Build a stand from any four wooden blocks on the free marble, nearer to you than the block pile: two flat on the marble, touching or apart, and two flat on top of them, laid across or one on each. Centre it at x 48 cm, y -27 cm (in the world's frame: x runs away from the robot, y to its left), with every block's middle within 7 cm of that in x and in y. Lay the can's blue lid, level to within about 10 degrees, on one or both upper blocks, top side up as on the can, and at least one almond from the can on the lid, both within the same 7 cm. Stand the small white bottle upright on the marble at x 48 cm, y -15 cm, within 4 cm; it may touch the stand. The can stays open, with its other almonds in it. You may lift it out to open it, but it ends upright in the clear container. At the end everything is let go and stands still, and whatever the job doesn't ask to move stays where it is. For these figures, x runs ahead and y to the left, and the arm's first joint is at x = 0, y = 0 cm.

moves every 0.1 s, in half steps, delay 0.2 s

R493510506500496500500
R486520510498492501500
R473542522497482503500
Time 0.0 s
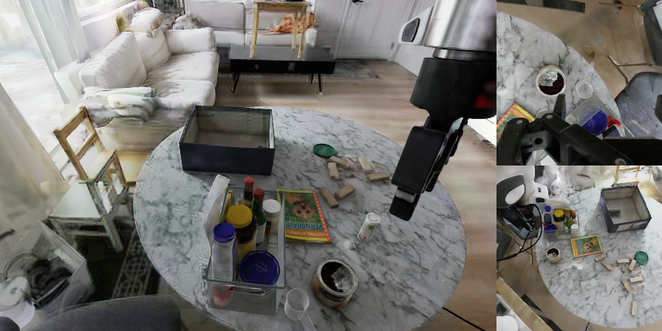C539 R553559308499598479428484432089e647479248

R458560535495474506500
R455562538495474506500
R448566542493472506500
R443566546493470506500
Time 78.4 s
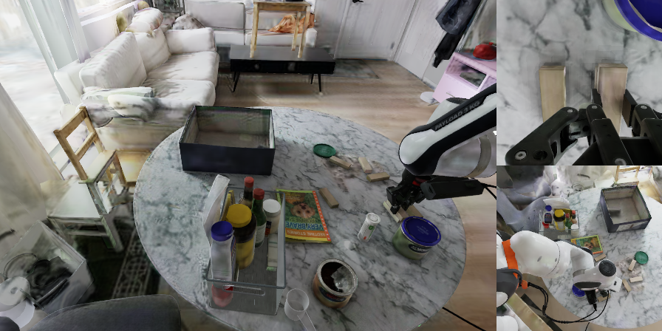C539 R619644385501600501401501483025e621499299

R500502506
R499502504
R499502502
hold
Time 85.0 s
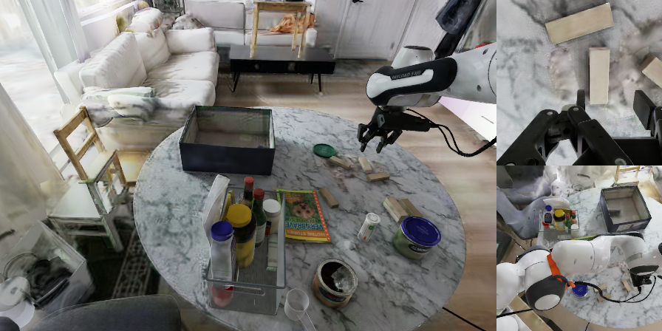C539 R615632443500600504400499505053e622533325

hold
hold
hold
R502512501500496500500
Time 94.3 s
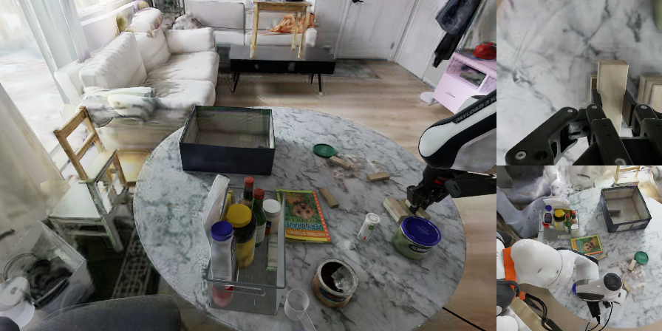C539 R632643384500600499402500482025e625497299

R502508541509504502490
R502506541509504502490
R502506541509504502490
R502506541509504502490
R502506541509504502490
R502506541509504502490
R502506537509502502490
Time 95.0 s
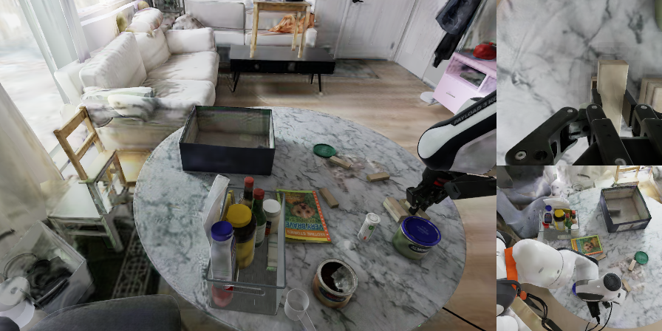C539 R632644384500600499402500482025e625498300

R500504529
R499504517
R496502509
R496502507
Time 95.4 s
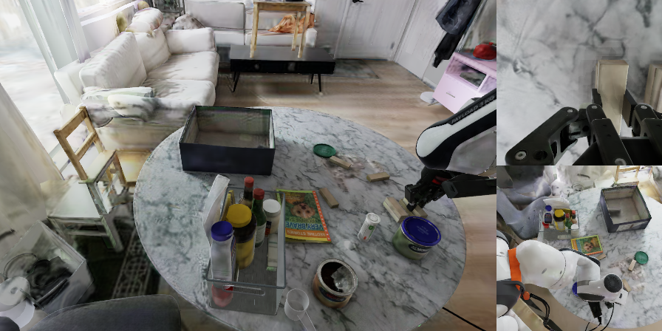C539 R633644388500600503401500483025e625499301

R498502507
R498502507
R498502507
R498502507
R498502507
R499502504
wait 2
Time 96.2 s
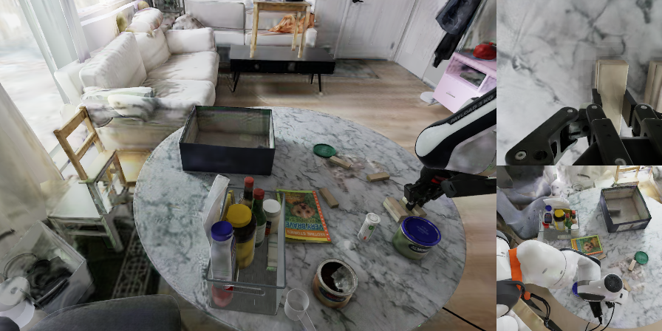C539 R633644389499600504401500483025e625499301

hold
R500502500500500500514
R500502500500500500512
R500502500500500500512
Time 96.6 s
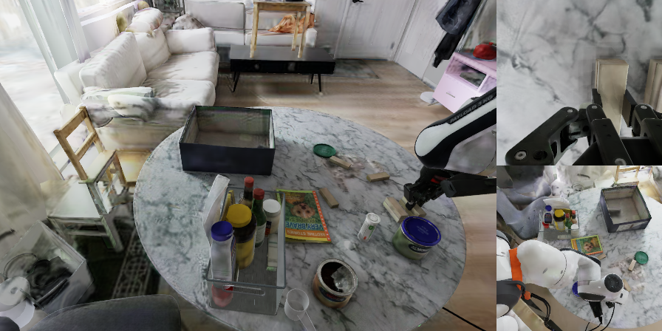C539 R633644389499600504401500483025e625499302

hold
hold
hold
R500496500
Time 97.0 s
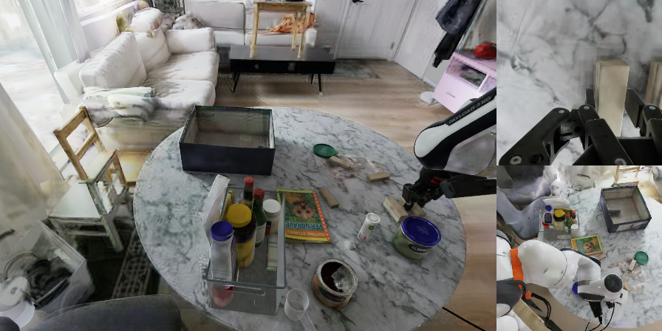C539 R633645389499600504401500483037e625500302

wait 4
R499482498
R499466498
R499422496
R500382492
R494374473496510499540
R486380452494522500540
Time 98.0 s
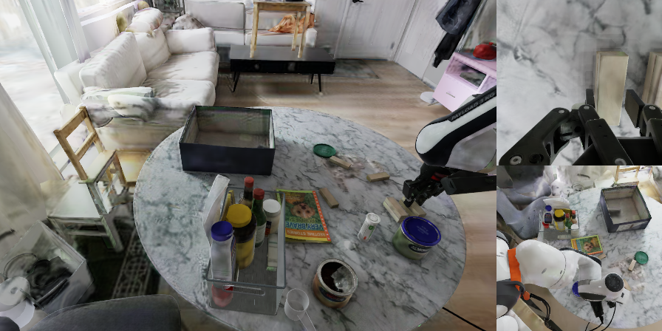C539 R633641391499600505402500483037e626498300

R484418438492536500540
R486452431492546500538
R491478432492554500529
R493490433493556498519
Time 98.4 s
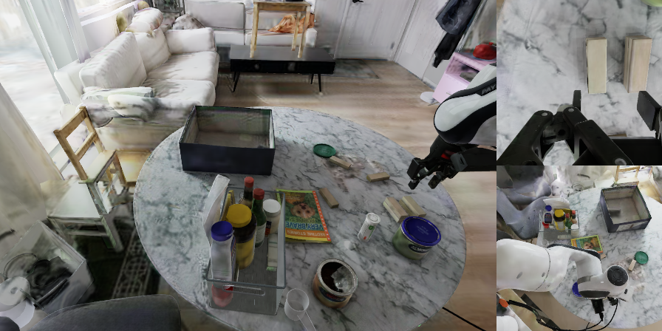C539 R631625390499600506400499493065e630491291

R491494434493558498509
R489494434494558500500
R487494435496558499500
R489494434496558499500
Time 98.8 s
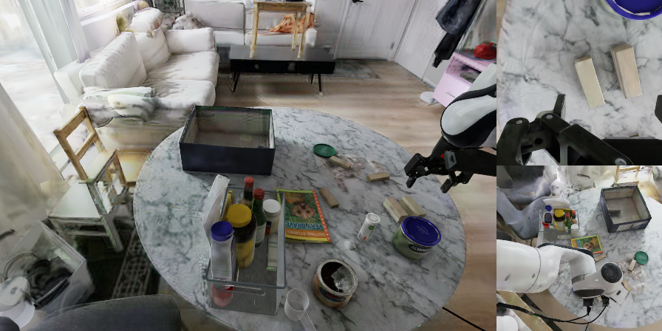C539 R629624384500600504402499520089e631488286

R489492434496560499500
R487492435498560501500
R488492437498560501500
R488494437498558501500
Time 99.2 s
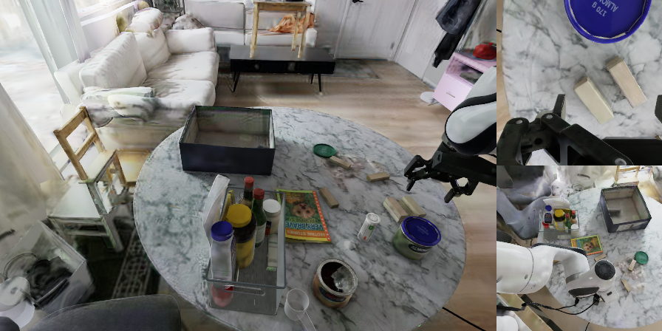C539 R626624378500600502412499547089e632486283

R488494437498558501500
R486496437500558500500
R486496439500558500500
R488496443500552500500
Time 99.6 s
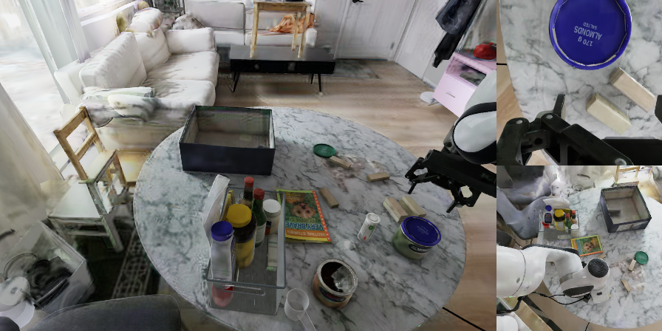C539 R624623371500600501429500570089e635484279

R492494450500542500500
R493494456500536500500
R495496460501532502500
R495496462501530502500
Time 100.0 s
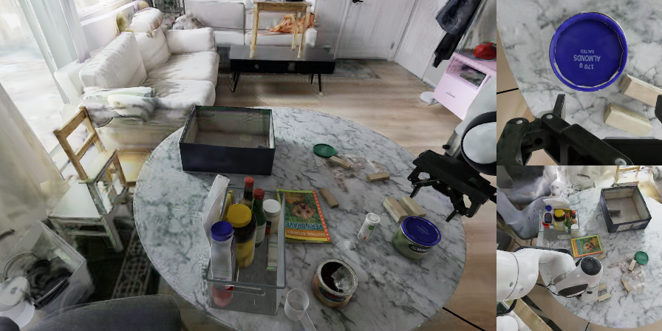C539 R622623366501600500447500585089e638483276

R496498464500528500500
R494498464500526500500
R492498467500524500500
R493498471500518500500
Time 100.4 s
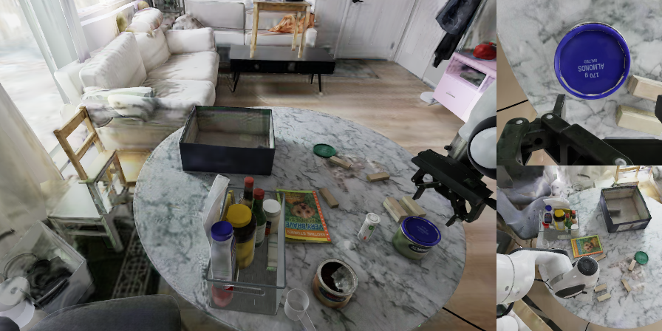C539 R621623363500600500460500591089e639482274

R495498476500510500500
R498498480500506500500
R499498482
R499498482
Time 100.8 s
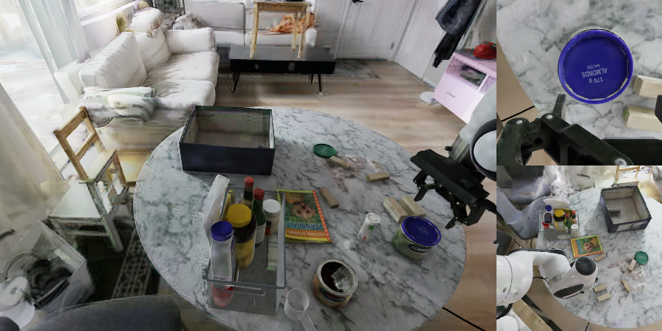C539 R620623361500600500466500594089e640482273

R499498482
R497498484
R499498488
R500498494
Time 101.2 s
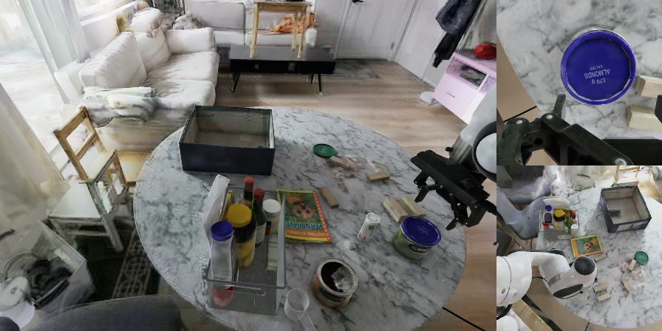C539 R620623360500600500467500595089e641482272

hold
hold
R504500501
R504500501
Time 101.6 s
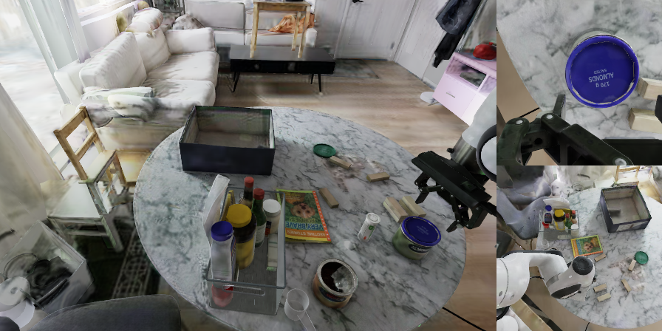C539 R620623359500600500468500595089e642481271

R502500501
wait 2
R513510502500504500500
R524520503500506500500
R524534503500506500500
R518544503
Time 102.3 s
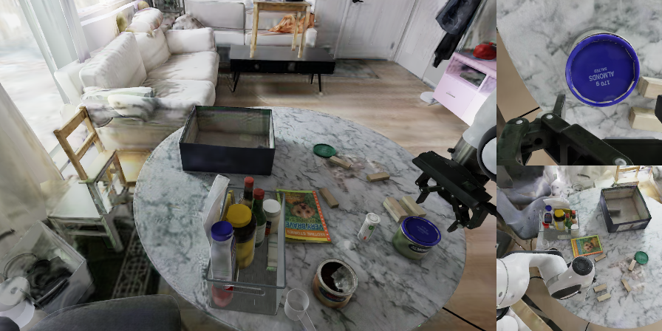C539 R621623359500600500468500595089e642482272

R512548505
R508540506
R505536509
R502534508
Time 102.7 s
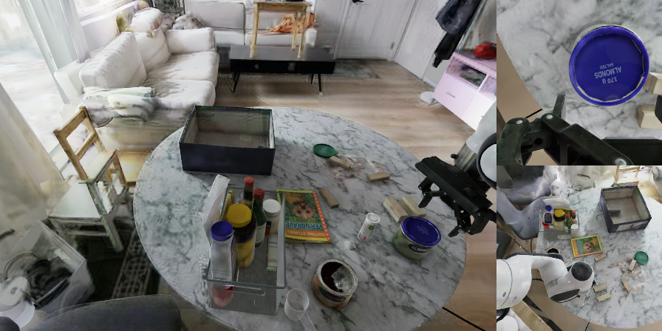C539 R623627358499600501472499596089e641482273

R500532508
R498528509
R498528509
R498530509
